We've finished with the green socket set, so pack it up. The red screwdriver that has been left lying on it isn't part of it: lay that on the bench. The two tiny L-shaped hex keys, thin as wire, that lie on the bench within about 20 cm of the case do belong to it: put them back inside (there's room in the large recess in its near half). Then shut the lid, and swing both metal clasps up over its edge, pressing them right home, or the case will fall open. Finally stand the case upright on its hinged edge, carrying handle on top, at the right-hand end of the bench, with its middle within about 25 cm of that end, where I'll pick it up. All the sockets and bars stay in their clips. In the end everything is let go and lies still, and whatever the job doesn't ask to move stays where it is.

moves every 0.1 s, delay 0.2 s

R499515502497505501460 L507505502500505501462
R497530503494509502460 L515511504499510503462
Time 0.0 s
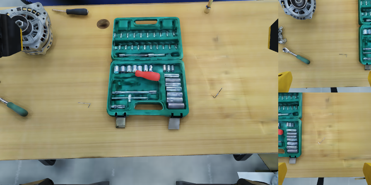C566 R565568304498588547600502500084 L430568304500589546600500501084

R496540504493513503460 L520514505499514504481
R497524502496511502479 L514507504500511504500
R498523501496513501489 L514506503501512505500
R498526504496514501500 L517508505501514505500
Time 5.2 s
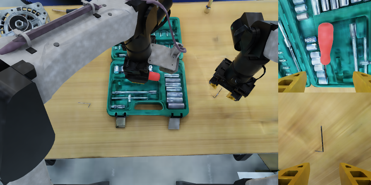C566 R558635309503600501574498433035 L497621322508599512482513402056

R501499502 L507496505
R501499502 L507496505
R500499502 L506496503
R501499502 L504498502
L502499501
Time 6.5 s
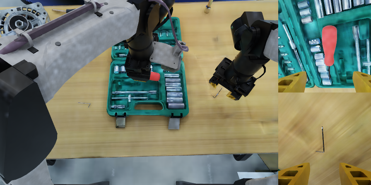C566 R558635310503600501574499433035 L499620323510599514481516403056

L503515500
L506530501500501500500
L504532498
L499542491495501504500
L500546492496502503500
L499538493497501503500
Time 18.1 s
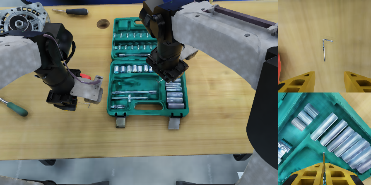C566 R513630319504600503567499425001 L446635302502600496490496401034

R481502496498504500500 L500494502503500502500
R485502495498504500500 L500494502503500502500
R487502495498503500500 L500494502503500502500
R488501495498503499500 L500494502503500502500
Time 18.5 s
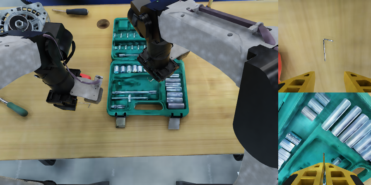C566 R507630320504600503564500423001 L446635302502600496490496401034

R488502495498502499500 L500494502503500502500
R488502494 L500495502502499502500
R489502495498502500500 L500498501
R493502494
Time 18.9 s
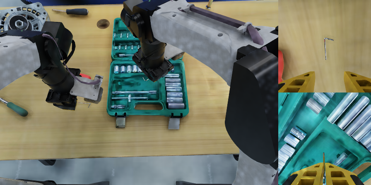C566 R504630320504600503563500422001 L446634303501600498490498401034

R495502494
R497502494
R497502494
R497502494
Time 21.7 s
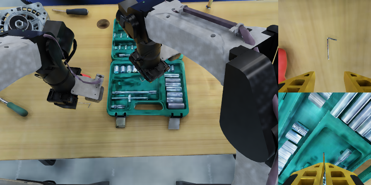C566 R502633321503600505561502421001 L448636305501600503490503401034

R505533485495500497500 L501528488495499501500
R504527488496500498500 L499525489495499501500
R504519489497500498500 L498523490496499501500
R505513489497500498500 L498523490496499501500
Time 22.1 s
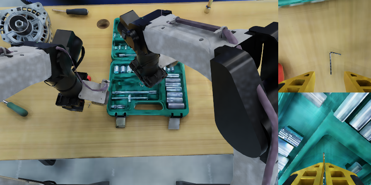C566 R502641320504600504561501421001 L449641304500600502490502401034

R504510489497499498514 L498519490495500501500
R504509490497499499514 L498514490495500501500
R504509490497499499509 L498510491496500500500
R504509490497499498500 L498509492496500500500
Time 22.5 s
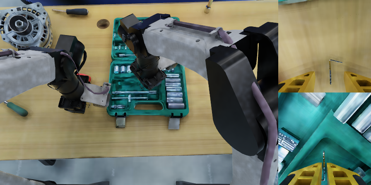C566 R502642320504600504561500421013 L449645304500600502490502400034

R504509490497499498500 L499509492497500500500
R504509490497499498500 L499509492497500500500
R504509490497499498500 L498509491496500500500
R504509490497499498500 L498509491496500500500
R504507492 L499509491496500500500
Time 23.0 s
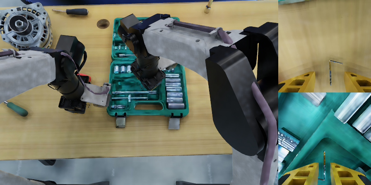C566 R502642319504600503561500421013 L449645304500600502490502401034

R503505493 L499509491496500500500
R503490493 L498509491496500500500
R503475493 L498509491496500500500
R502461495 L498509491496500500500
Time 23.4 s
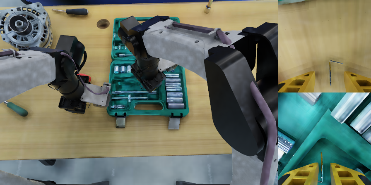C566 R502643319505600503561500421013 L449645304500600502490502401034

R502453507502497501531 L499509491496500500500
R501447520507494503531 L499509491496500500500
R505454537512487504515 L499508493497500500500
R513464546515482502500 L499507493
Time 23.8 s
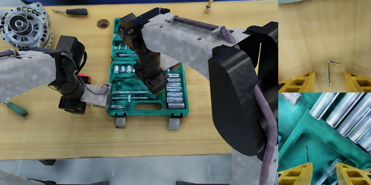C566 R505636316510599496563491423043 L449645303500600501490501400034

R516472538512485500500 L499507493
R519476540512484498500 L499507493
R519478544513481498500 L499507493
R516482538512484498500 L499507493
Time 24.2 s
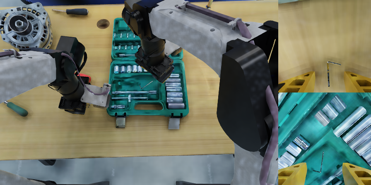C566 R508631325509599505573497432043 L449645303500600501490501400034

R520485539511483497500 L499507493
R522487542511481496500 L499507493
R518488537509484496500 L499507493
R521489539509483495500 L499507494
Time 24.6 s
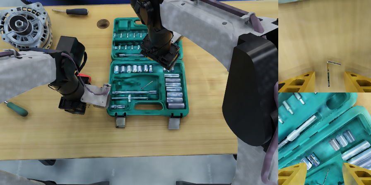C566 R512629336507598516584503445043 L449645303500600501490501400034

R521490542510481495500 L499507493
R517489537509484496500 L499507493
R521488538509483495500 L499507493
R521488542510481495500 L499507493
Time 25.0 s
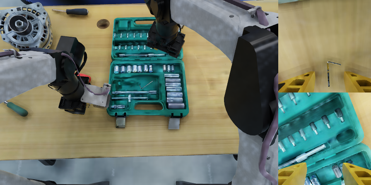C566 R518630347507597525592503461043 L449645303500600501490501400034

R518488537509484496500 L499507493
R520489535508484496500 L499507493
R518490535509484496500 L499507493
R516489536509484497500 L499507493
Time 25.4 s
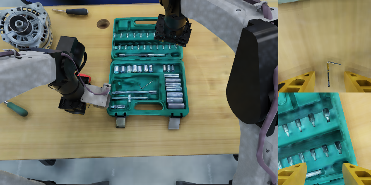C566 R522630355506595531597502474043 L449645303500600501490501400034

R512489525506488498500 L499507493
R509491523506489499500 L499507493
R507491523506490500500 L499507493
R507492523506491501500 L499507493
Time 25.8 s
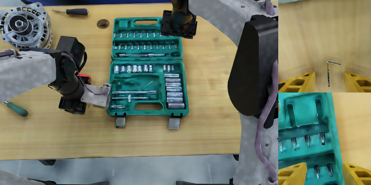C566 R526631362506593537599499486043 L449645303500600501490501400034

R508492521505492501500 L499507493
R507491519505493501500 L499507493
R506490519505494501500 L499507493
R505490519506494501500 L499507494
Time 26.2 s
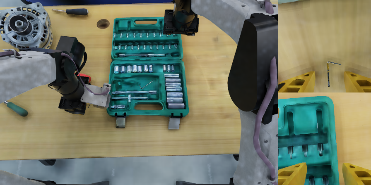C566 R528632366504592539600498493043 L449645303500600501490501400034

R505490519506494502500 L499507493
R506490517505495502500 L499507493
R505490513504496502500 L499507493
R503489512504498502500 L499507493
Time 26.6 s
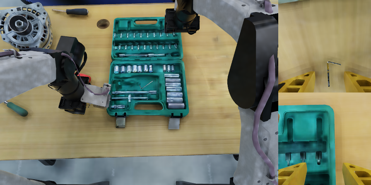C566 R529633368503591541600498498043 L449645303500600501490501400034

R502487511504498502500 L499507493
R502487511504499502500 L499507493
R502487511504499503500 L499507493
R502488511504499503500 L499507493
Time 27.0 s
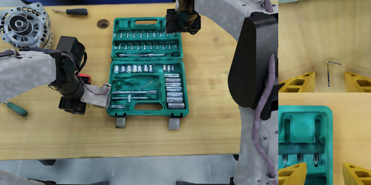C566 R529633369503591541600497500043 L449645303500600501490501400034

R502488511504499503500 L499507493
R502488511504499503500 L499507493
R502488511504499503500 L499507493
R502488511504499502500 L499507493
R502488511504500502500 L499507493
R503488510504500502500 L499507493
R502488510504500503500 L499507493
R502488510503500503500 L499507493
R502488510503500503500 L499507493
R502488510503500503500 L499507494
R502488509503500503500 L499507493
R502489509503500503500 L499507493
R503489509503500503500 L499507493
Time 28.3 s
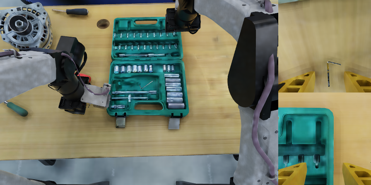C566 R529633369502591542600497500043 L449645303500600501490501400034

R503489509503500502500 L499507493
R503489509503500502500 L499507493
R503489509503500503500 L499507493
R502489509503500503500 L499507494
R502489509503500503500 L499507493
R502489509503500503500 L499507493
R502489509503500503500 L499507493497500500495
R503489509503500502500 L499507494497500500495
R503489509503500502500 L499507494498500500493
R503489509503500503500 L499507495498500500493
R502489509503500503500 L499507495498500500493
R502489509503500503500 L499507495498500500493
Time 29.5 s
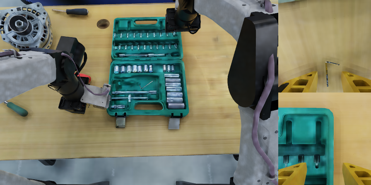C566 R529633369502591542600497500043 L449646303500600501490501400025

R502489509503500503500 L499507495498500500493
R502489509503500503500 L499507495498500500493
R503489509503500502500 L499507495498500500493
R503490507503500502500 L499506495498500500494
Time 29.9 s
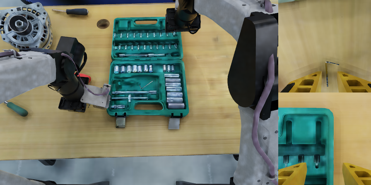C566 R529632370502590543600498500043 L449646303500600501490501400015

R502494504 L499506495497500500495
R501495502 L499506495497500500495
R500495502 L499506496498500500495
R501495502 L499506497
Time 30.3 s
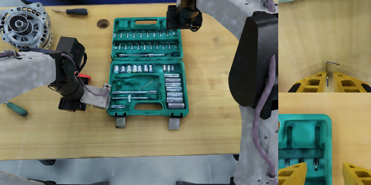C566 R530631371501590544600499499043 L449646302500600500490500400003

R501495502 L499506497
R501495502 L499506497
R501495502 L499506497
R501495502 L499506497
R501496502 L499506497
R501496502 L500483499
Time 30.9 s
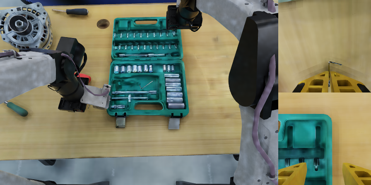C566 R529631371501590544600499500043 L449646302500600500490500400001

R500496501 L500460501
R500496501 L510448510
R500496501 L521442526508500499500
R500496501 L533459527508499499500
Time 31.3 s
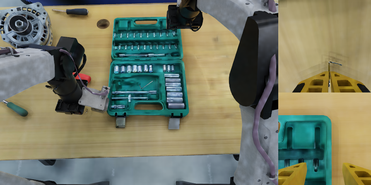C566 R530631371501590544600499500043 L449639299499600492490492401000

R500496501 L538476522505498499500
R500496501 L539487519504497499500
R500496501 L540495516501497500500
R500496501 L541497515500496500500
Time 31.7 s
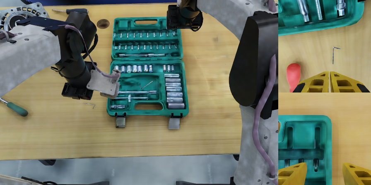C566 R530631371501590544600499500043 L461629306500600499487499401000

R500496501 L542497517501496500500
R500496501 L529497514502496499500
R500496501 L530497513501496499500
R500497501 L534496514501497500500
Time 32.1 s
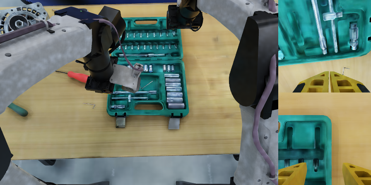C566 R530631371501590544600499500043 L473630310499600499487499401000

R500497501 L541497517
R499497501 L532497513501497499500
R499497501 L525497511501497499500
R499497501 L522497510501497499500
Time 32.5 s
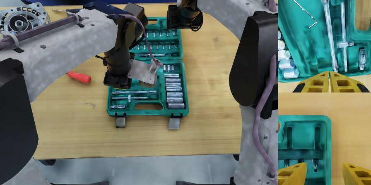C566 R530631371501590544600499500043 L484630313499600499488499401000

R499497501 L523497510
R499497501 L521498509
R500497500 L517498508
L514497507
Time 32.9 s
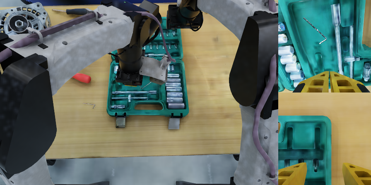C566 R530631372501590544600499500043 L490630316500600499489499401000

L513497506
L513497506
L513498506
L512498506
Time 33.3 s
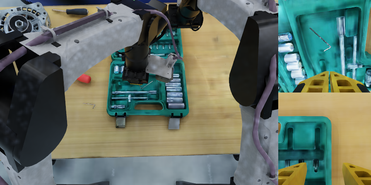C566 R530631372501590544600499500043 L494630317500600499490499401000

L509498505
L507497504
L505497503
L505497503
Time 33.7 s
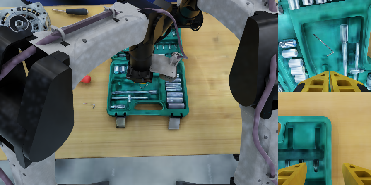C566 R530631372501590544600499500043 L496630317500600499490499401000

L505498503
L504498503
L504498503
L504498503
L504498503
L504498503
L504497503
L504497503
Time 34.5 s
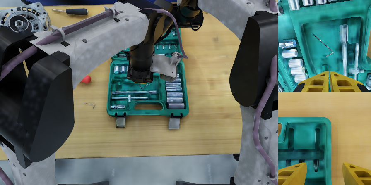C566 R530630372501589545600499500043 L496630317500600499490499401000

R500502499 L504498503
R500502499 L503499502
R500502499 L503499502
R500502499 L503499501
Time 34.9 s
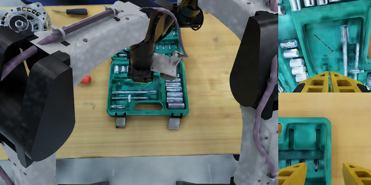C566 R530630372501589545600499500043 L496630318500600499490499400000

R500502499 L503499501
R500502499 L502499501
R500502499 L502499501
R500502499 L502499501
R500502499 L502499501
R500502499 L502499501
R500502499 L502499502
R500502499 L502499502
L502499502
L502499501
L502499501
L502499501
L488498496500500500534
L474498492500500500534
L464497487499500500519
L458490488
L457487489503501498500
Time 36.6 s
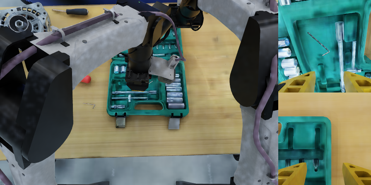C566 R530630371501589545600499500043 L489632314498600496491496400034

L460488488503502498500
L460491487502503498500
L459493486502503499500
L460493486501503499500
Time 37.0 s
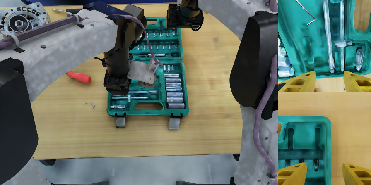C566 R530630371501589545600499500043 L478630311499600497493497400033

L460495486502503499500
L461498487502503498500
L463500487501503499500
L475499491501504499500
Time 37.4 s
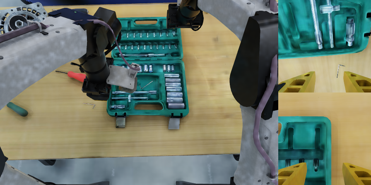C566 R530630371501589545600499500043 L465629306499600497493497400033

L482503492502504499500
L484506493502503499500
L483507491
L485506492
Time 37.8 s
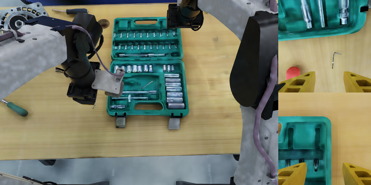C566 R530630371501589545600499500043 L458631304499600498492498400033

L487504493
L489503494
L489503495
L490503495
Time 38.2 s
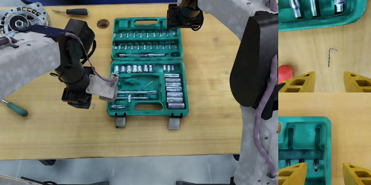C566 R530630371501589545600499500043 L455634303499600497492497400033

L490503494
L491501495
L493499495
L495498497
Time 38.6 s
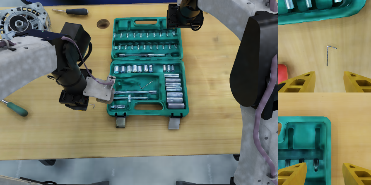C566 R530630371501589545600499500043 L453635302499600497491497400034

L496498497
L497498497
L496498497
L496498497
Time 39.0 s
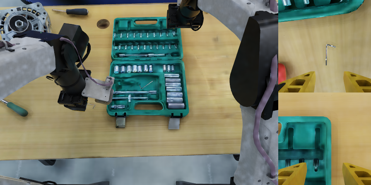C566 R530630371501589545600499500043 L452635302500600497491497400034

L496498497
L496498497
L497498497
L498498497
L499499498
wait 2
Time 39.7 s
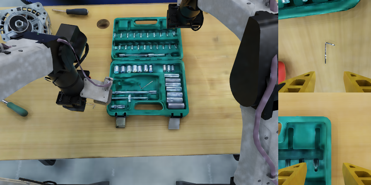C566 R530630371501589545600499500043 L452635302500600498491498400034

hold
hold
hold
hold
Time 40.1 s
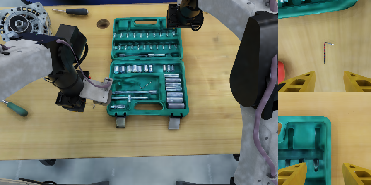C566 R530630371501589545600499500043 L451635301500600499490499400034

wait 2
L502510500500502499500
L503518499500504499500
L503522496498505500500
L502520494497505501500
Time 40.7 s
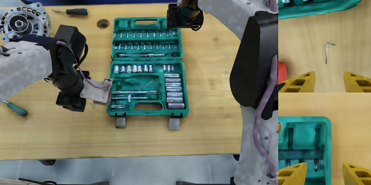C566 R530630371501589545600499500043 L452637302501600502489502401034

L502520495496503501500
L501519495496502501500
L501518495496501501500
L501514495496501501500
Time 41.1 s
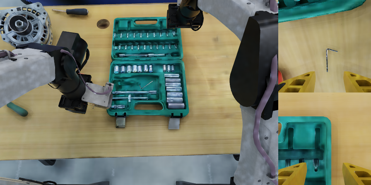C566 R530630371501589545600499500043 L452641302501600502487502401034

L501514495496501501500
L501514496497501501500
L501516495496501501500
L501516495496501501500
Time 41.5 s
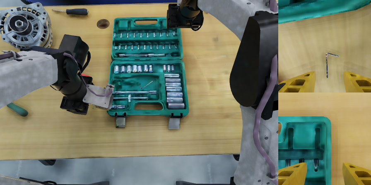C566 R530630371501589545600499500043 L452644302501600502486502401034

L501513495496501501500
L501510495496501501500
L501508495497501501500
L501508495497501501500
